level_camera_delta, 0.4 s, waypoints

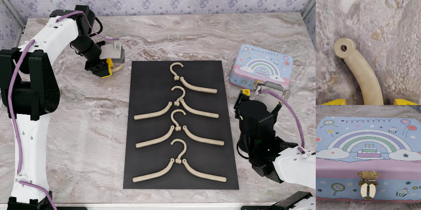R 274 599 319, 37 32 87, 92 -2 -38, 53. L -190 691 488, 36 93 -1, -1 -1 -100, 31. Camera 704, -2 90 44, 100 2 0

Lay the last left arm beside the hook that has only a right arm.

R500500500500500500501 L501498499500499499469
